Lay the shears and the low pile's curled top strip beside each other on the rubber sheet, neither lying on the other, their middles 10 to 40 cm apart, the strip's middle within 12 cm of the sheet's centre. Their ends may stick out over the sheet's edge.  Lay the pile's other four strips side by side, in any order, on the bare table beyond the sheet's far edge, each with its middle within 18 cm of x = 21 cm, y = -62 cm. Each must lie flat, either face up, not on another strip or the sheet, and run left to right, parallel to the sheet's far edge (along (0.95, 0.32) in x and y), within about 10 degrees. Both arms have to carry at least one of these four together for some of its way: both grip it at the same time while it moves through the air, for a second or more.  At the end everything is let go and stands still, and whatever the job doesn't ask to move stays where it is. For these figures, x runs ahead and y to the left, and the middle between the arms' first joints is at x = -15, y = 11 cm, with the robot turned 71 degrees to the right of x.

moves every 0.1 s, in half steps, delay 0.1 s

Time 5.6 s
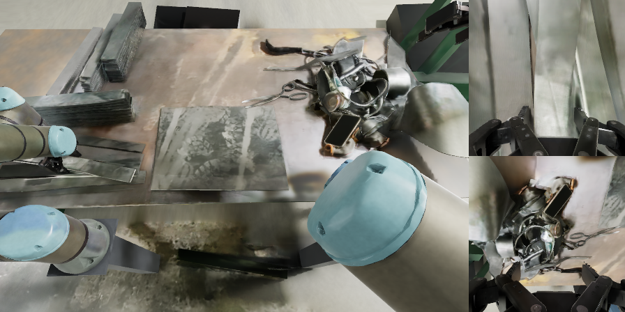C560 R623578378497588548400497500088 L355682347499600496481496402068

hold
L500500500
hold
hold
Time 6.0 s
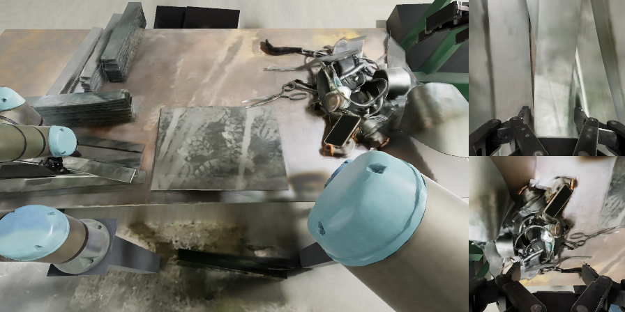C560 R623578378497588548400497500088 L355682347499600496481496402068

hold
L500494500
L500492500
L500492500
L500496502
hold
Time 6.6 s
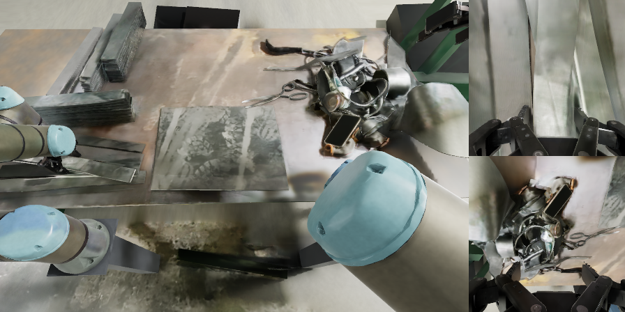C560 R623578378497588548400497500088 L355682347499600495481495402068

hold
hold
L500498502
L500496502
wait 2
L500500500500500500460
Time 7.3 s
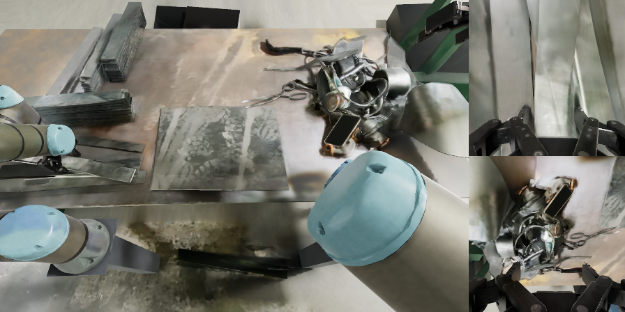C560 R623578378497588548400497500088 L355681347499600496481496402068

L500500500500500500460
L500500500500500500460
L500500502500500500460
L500494502500500500460
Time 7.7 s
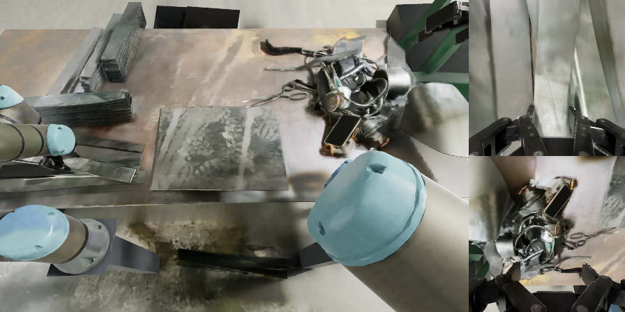C560 R623578378497588548400497500088 L355681347499600496481496402050

L500488502500500500460
L504462500
L510438499
L540414498
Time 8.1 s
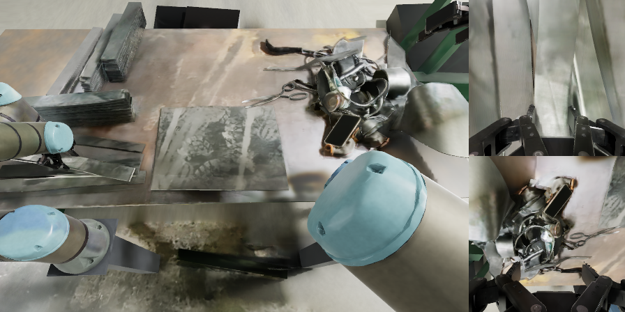C560 R623578378497588548400497500088 L355677348499600495481495402049

L568410496502496500490
L594414495
L598422497
L586440496500498500490
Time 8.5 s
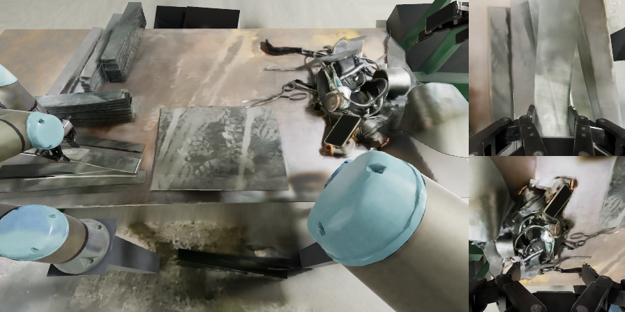C560 R623578378497588548400497500088 L367662347499600496483496402049

L570452497
L538476496
L518488500
hold
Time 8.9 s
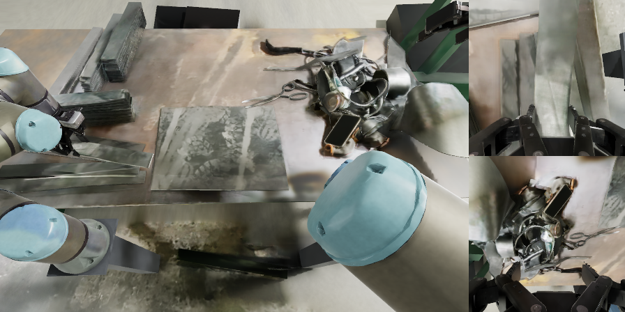C560 R623578378497588548400497500088 L379654347499600496484496401049

hold
L507500507
L529496527502498500490
L566494558502496500490
L608496584502494500490
L648502601500492500490
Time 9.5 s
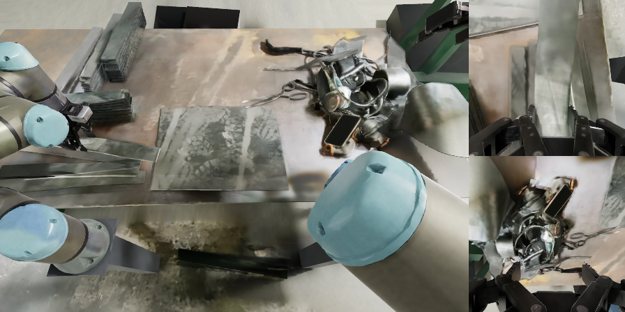C560 R623578378497588548400497500088 L386653353499600497486497401049

L687512605502492500490
L722524598502490500490
L750542579502490500490
L766556551502490500490
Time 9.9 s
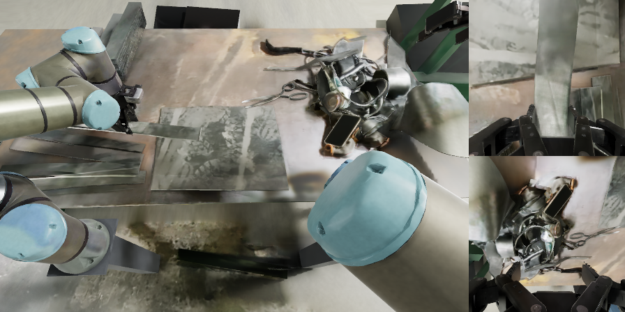C560 R623578378497588548400497500088 L420656371499600498491498400049

L771570523502492500490
L759578494502492500490
L734584472500492500490
L697578457500492500490
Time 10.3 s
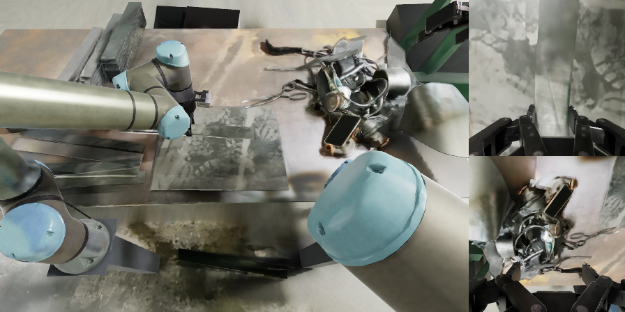C560 R623578378497588548400497500088 L468668375500600500497500400049

L649566456
L591542467
L539522486
L510506497
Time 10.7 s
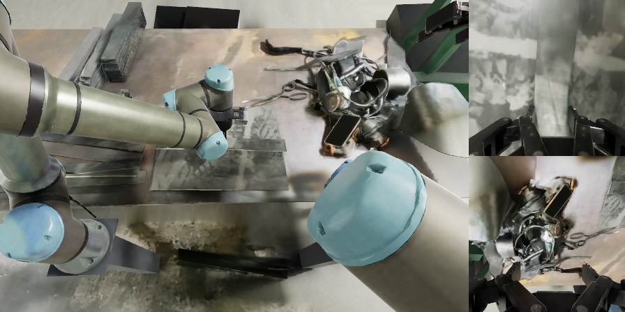C560 R623578378497588548400497500088 L493678368500600500499500400049

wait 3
L500508500
L500514500
L498516500
L498514500
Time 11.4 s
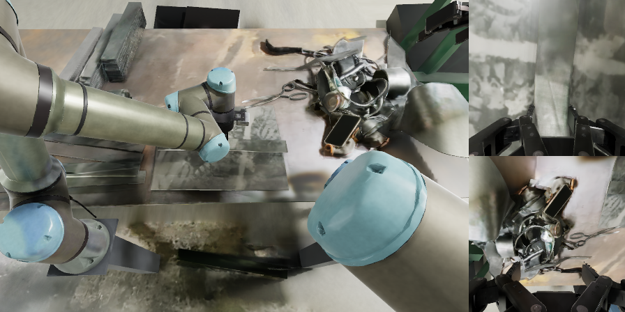C560 R623578378497588548400497500088 L493680368500600500499500400049

L498508500500498500514
L498504500500498500510
L498498500500498500510
L498494500
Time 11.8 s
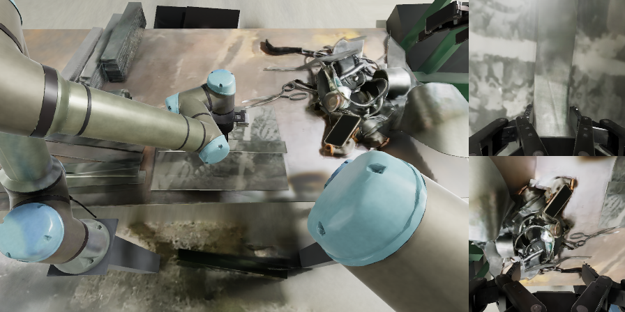C560 R623578378497588548400497500088 L493681368500600500500500400058

L490472497500500500505
L481452494500500500506
L454432482500500500505
L431430472
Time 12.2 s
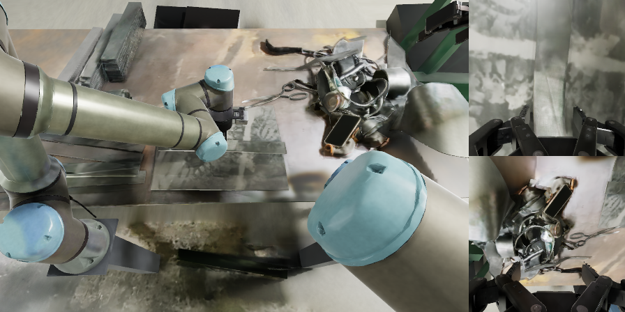C560 R623578378497588548400497500088 L491676367500600500500500400065

L414428466
L412434466
L425446473
L440458478
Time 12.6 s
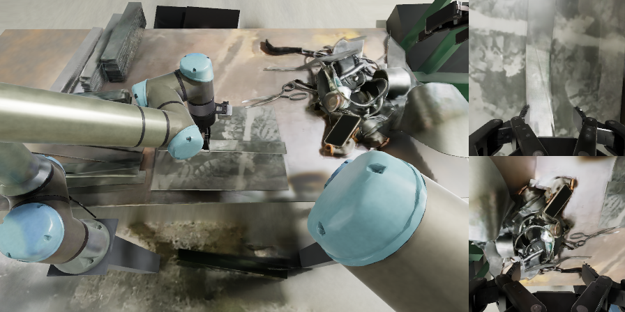C560 R623578378497588548400497500088 L477664361500600500500500400065

L469478489
L486492495
hold
hold
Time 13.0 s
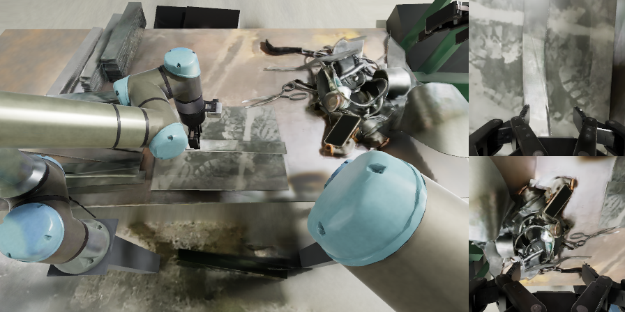C560 R623578378497588548400497500088 L472659359500600500500500400065

L488502505
L460506522
L420514542
L375518560
L337524563498500502500
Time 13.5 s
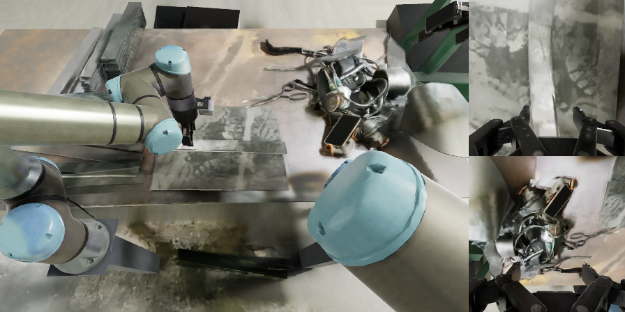C560 R623578378497588548400497500088 L463661364500600500500500400065

L301528561
L275532547
L257534525
L249536497498500500500
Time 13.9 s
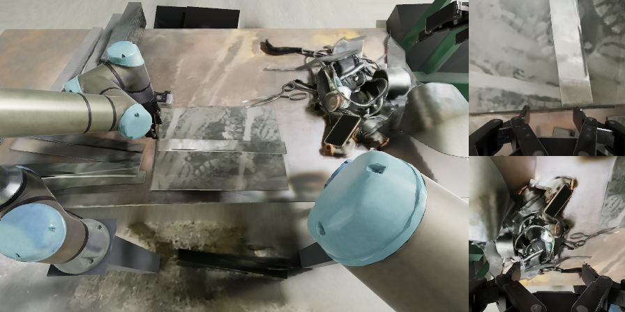C560 R623578378497588548400497500088 L427667374499600499500499400065

L250536469
L262536442496498500500
L281534418
L308534403
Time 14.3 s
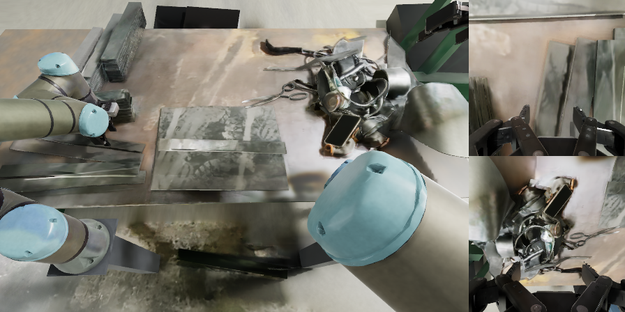C560 R623578378497588548400497500088 L383673367499600497501497400065

L337530395500500498500
L368526396
L399520405
L431516426
